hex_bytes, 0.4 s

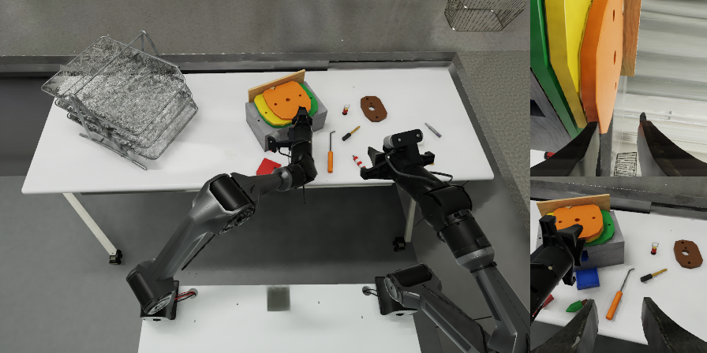R 265 610 408, -22 48 85, 97 -1 26, 32. L 115 749 623, 8 11 99, -8 -99 12, 30. Camera 895, 1 87 49, 100 -1 0

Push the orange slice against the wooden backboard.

800800800800800800AC9824807847800800800AE2
